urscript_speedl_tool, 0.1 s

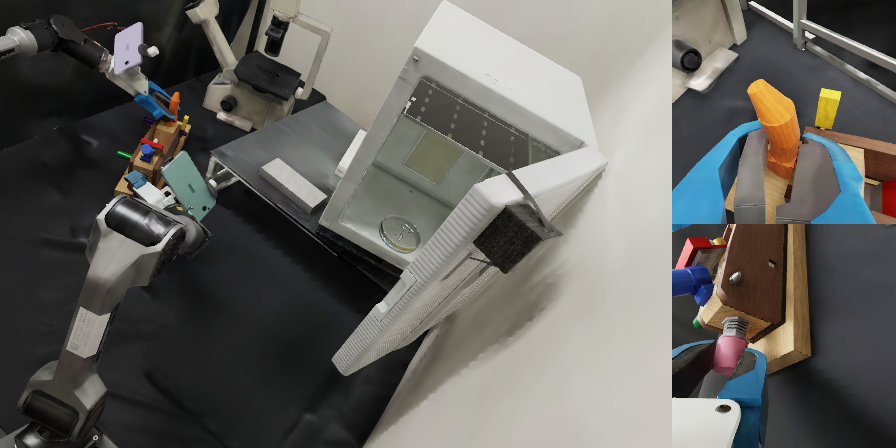R -179 803 807, -45 43 78, 64 76 -5, 26. L -164 764 1068, 82 50 26, 27 5 -96, 22. Camera 867, 26 66 71, 93 -37 0

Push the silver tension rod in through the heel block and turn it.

speedl(in_tool([0.000, 0.000, 0.000, 0.00, 0.00, 0.00]), a=5) # right
rq_move(240) # right
speedl(in_tool([-0.004, -0.002, -0.005, 0.00, 0.00, 0.00]), a=5) # left
rq_move(246) # left
